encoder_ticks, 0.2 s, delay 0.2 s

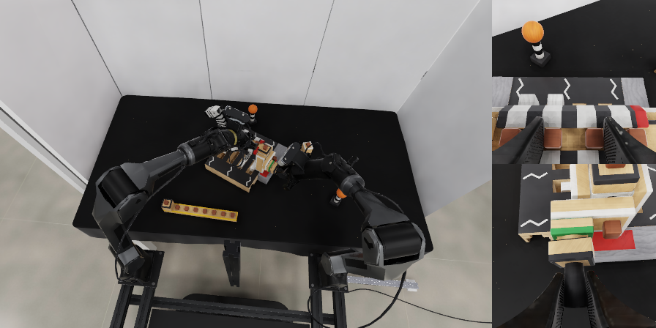R joints 10 78 -43 47 40 -79, 277 -146 119, 32 55 -77, 85 -52 -1, 17. L joints -46 102 -81 26 30 -33, 386 -17 167, 62 -35 -70, -49 -87 1, 45. Camera -158 -24 922, 50 0 -87, 3 -100 2
2164,2940,1559,2578,2504,1152,17,1520,3213,1127,2338,2387,1670,45

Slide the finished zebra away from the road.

2159,2934,1556,2578,2512,1150,0,1520,3213,1127,2338,2387,1670,0
